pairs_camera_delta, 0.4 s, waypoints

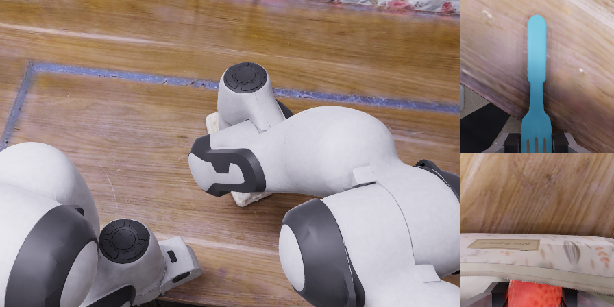R 23 11 1220, 0 46 89, 33 84 -44, 39. L -145 253 1106, 1 47 88, 91 -37 19, 23. Camera 1112, 0 -47 -88

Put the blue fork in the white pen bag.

R: position x=-15 y=-49 z=-25 rotation rx=-0.4 ry=+0.1 rz=+0.0 grip=-2 | L: position x=-5 y=-40 z=-73 rotation rx=+0.1 ry=-0.4 rz=+0.1 grip=-2
